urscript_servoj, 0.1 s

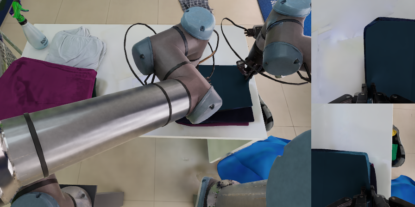R joints 73 -88 118 -122 -95 -198, 478 -336 137, 0 -8 -100, 3 -100 8, 9. L joints 33 -76 103 -112 -87 -238, 416 -57 139, 0 9 -100, 3 -100 -9, 9. Camera 76 -3 749, 41 3 -91, 3 -100 -2
servoj([1.2729, -1.5288, 2.0519, -2.1310, -1.6530, -3.4608]) # right
rq_move(229) # right
servoj([0.5811, -1.3337, 1.7929, -1.9620, -1.5158, -4.1513]) # left
rq_move(228) # left

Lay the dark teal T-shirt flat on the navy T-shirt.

servoj([1.2447, -1.5355, 2.0912, -2.1664, -1.6509, -3.5045]) # right
rq_move(255) # right
servoj([0.5527, -1.3246, 1.8107, -1.9863, -1.5188, -4.1937]) # left
rq_move(254) # left
